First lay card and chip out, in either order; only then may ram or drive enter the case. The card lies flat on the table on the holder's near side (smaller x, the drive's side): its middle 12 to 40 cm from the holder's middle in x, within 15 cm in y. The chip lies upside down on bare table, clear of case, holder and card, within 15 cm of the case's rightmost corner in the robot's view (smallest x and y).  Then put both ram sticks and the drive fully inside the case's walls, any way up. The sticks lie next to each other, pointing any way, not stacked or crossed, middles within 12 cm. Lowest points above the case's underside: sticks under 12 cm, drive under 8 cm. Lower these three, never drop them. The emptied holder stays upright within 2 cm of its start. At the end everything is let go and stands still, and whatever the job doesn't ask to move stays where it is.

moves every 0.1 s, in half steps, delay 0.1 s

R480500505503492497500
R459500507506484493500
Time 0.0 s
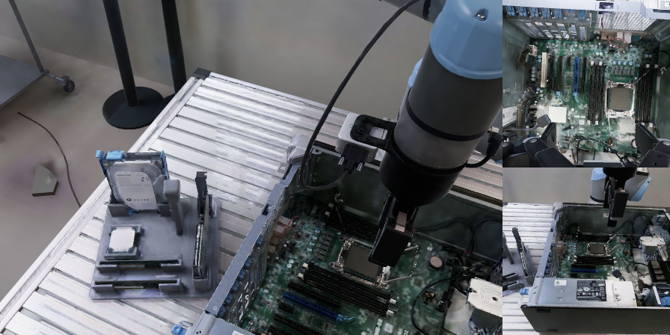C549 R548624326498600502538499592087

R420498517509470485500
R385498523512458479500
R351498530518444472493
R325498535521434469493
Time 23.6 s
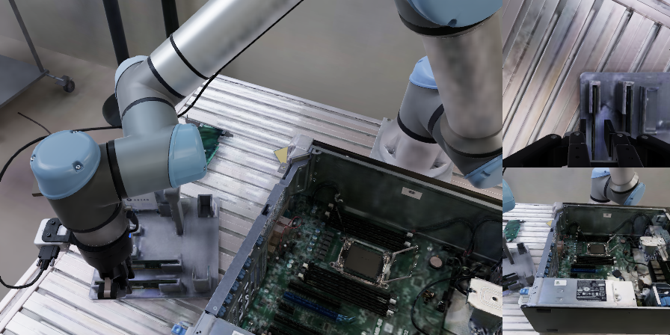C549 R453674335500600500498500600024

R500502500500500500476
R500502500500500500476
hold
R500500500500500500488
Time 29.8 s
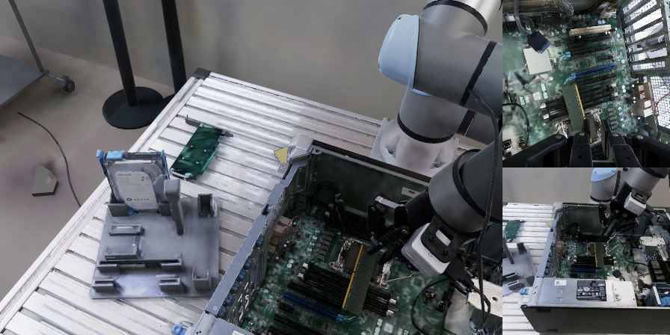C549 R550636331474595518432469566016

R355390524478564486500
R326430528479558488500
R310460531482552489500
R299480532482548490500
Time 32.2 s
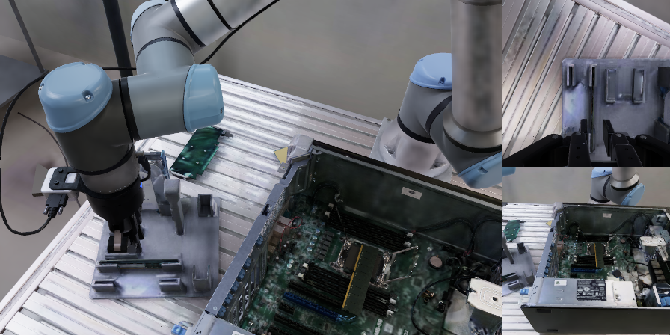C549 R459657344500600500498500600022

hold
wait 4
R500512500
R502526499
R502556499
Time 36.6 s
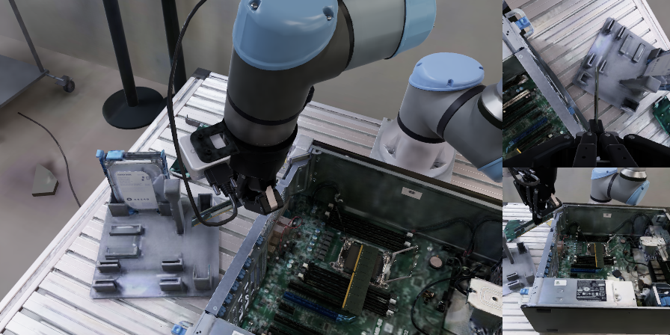C549 R508622339482597516445477580003

R673582490526424519497
R644620492525430517497
R599656497522440514497
R567680498519448513497
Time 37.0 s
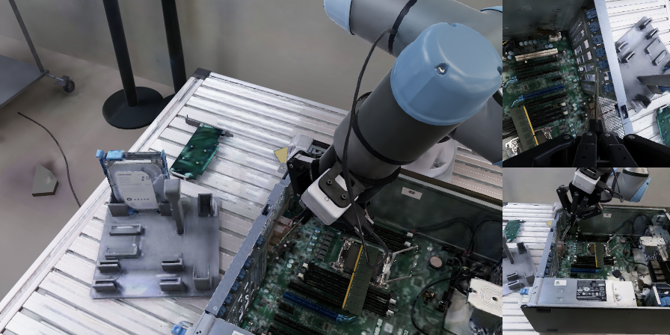C549 R528633338470593519426465557003

R542678501515460509497
R527668501510468508497
R517640503507480506497
R510618502503488503497
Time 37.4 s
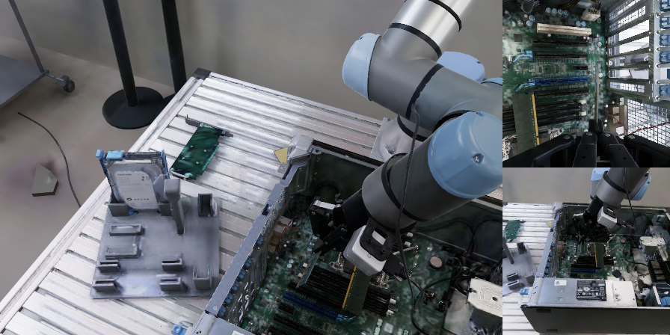C549 R533656338463591518419459541003

R506586504503494501497
R503564503
R503540501
R501524502
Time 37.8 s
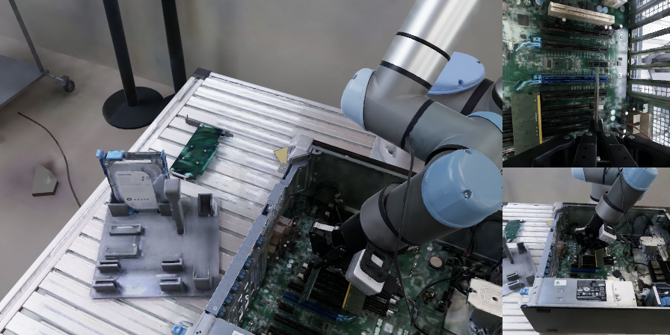C549 R533664338462591518418458539003

R500512500
R500504500
R500502500501500502514
R500500500501500502513
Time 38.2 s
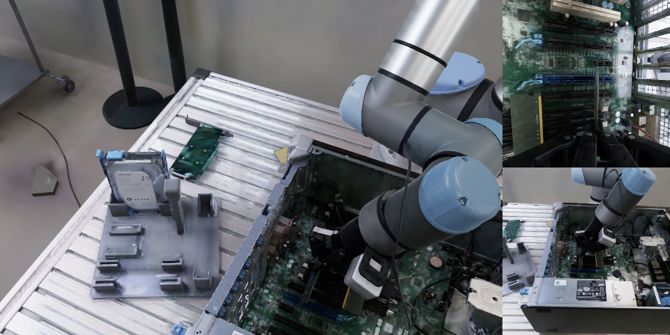C549 R533666338462591519418458539003

R500500500500500500513
R500500500500500500513
R500500500500500500505
hold
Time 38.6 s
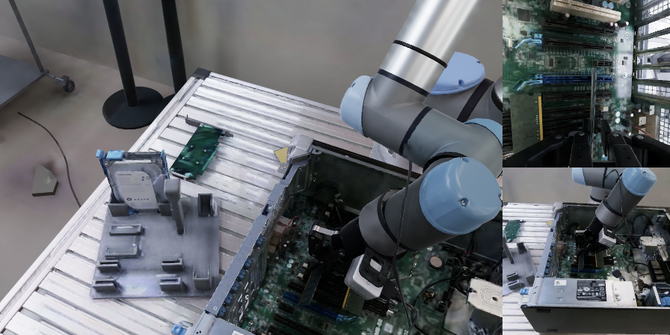C549 R533666338462591519418458539016

hold
R505490498
R513480494
R518454492497506499500
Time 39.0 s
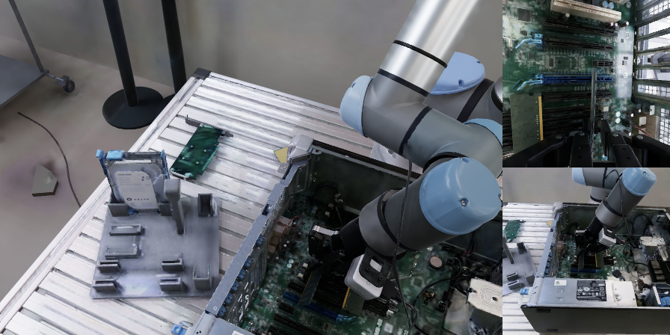C549 R534665338462591519418458539016

R521428488495512498500
R516386491489526496500
R510350493485540491500
R500322500480552489500
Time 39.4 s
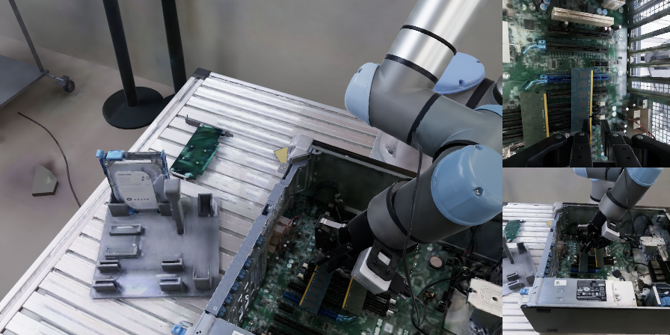C549 R536656337465592519420460545016

R490304507478562486500
R461310524476568485500
R432320540476572485500
R395358559476568485508
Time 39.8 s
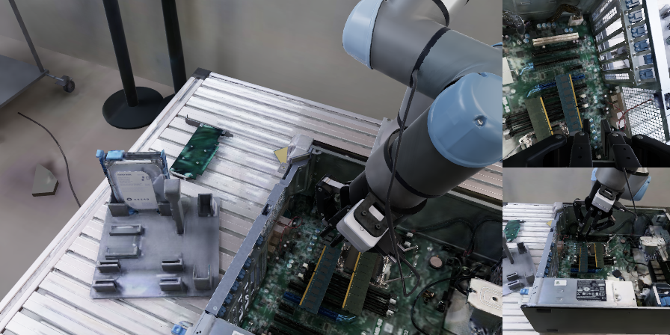C549 R532632339477596518435471570016

R364394573476564487508
R343430584479558488513
R328456591482554489513
R319474595482550489512
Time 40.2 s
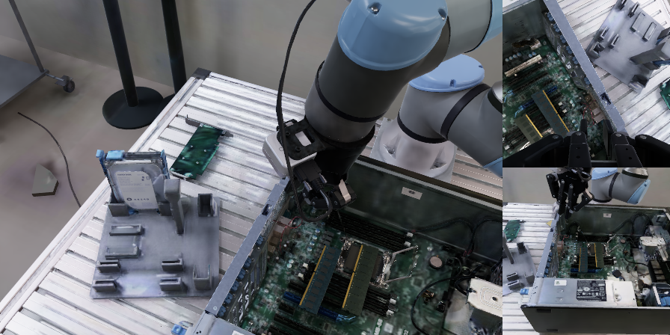C549 R517622346485598514452480585024

R316482597482548490509
R314488598482546490510
R312490599484546490509
R312490599484546490511
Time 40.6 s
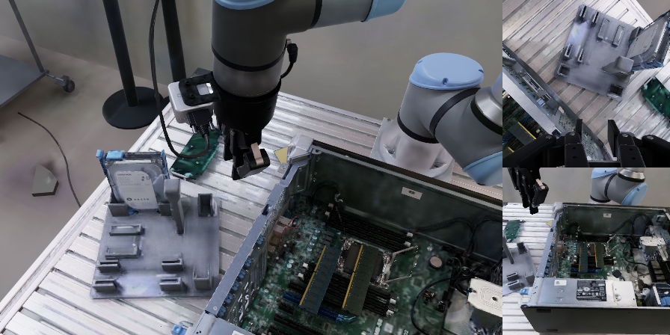C549 R492620359493599509471489595035

R312492599484546490509
R314498598484544490511
R317506596485544491509
R348534576488534492506
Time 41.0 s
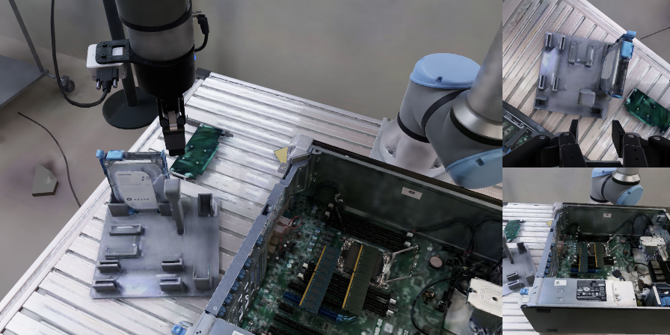C549 R470620370498600503488496599044

R381562556491526495505
R420568536494516496500
R447564519497510499500
R470546511
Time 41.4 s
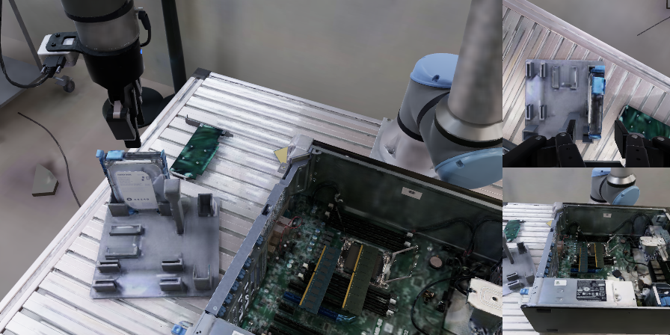C549 R458628375500600500497500600047

R483528506
R493516503
R496508502
R498504501
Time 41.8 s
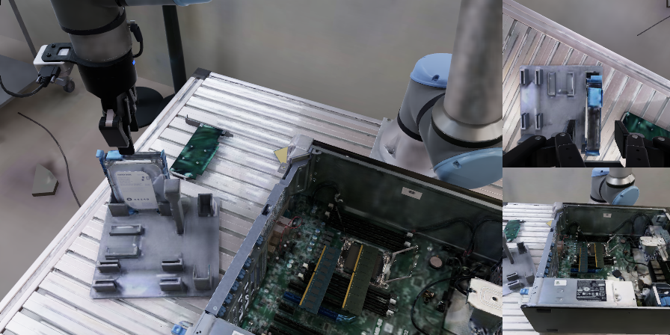C549 R457630376500600500498500600047

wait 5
R503516501
R505532502
R505556502
R505572502
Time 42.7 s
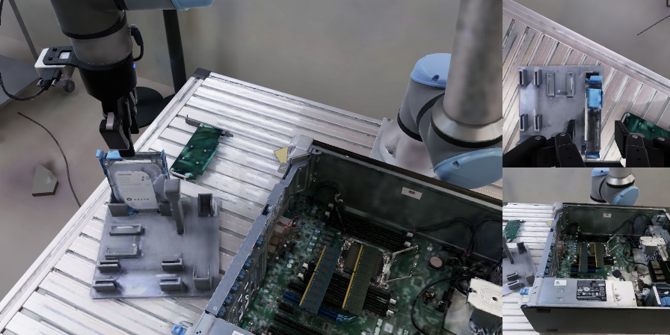C549 R457633376500600500498500600047

R503580501
R503582501
R501570502
R500558500
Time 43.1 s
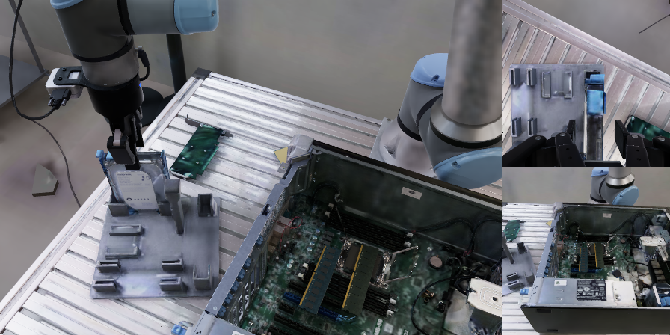C549 R457643376500600500498500600047

R500540500
R500524500
R500514500
R500506500
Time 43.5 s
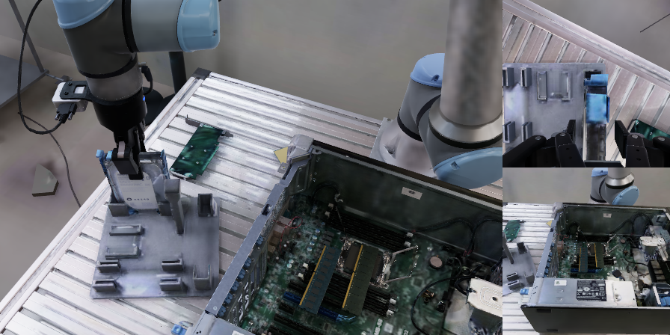C549 R457647376500600500498500600047

R500502500500500500460
R500500500500500500460
R500500500500500500460
hold
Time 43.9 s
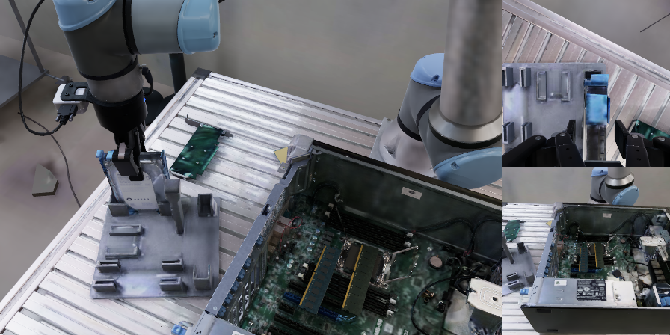C549 R457647376500600500498500600036

R500500500500500500464
R500500500500500500475
R500500500500500500475
R500482500500500500475
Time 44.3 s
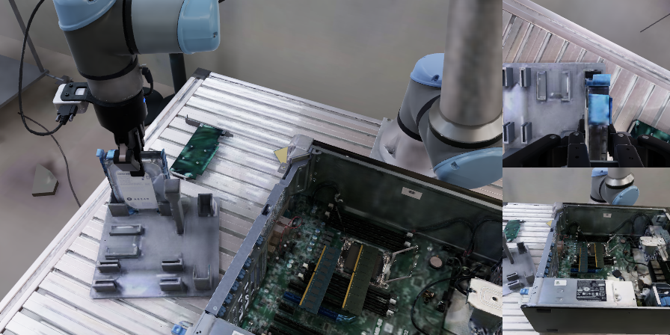C549 R457647376500600500498500600025

R500466500
R500434500
R497404499
R497364499
R497332499
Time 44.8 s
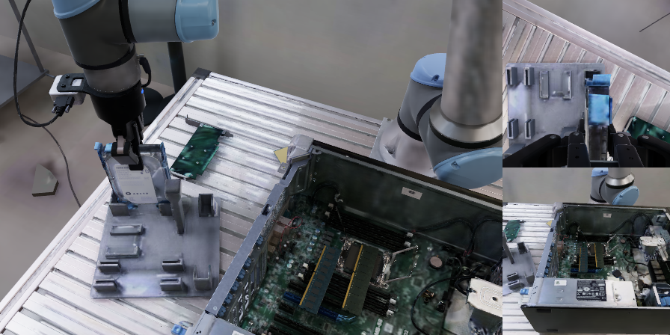C549 R457640376501600500498500600025

R499304498
R501288497
R520286480501502502490
R538290463504506500490
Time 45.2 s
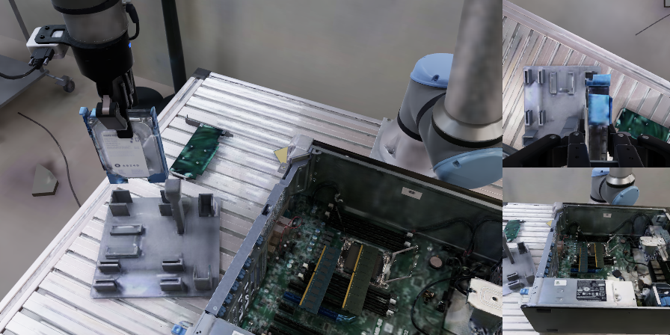C549 R457617376501600500498500600025

R573326428508512499490
R599362398513516499490
R625410373514520498490
R640444358516522497490
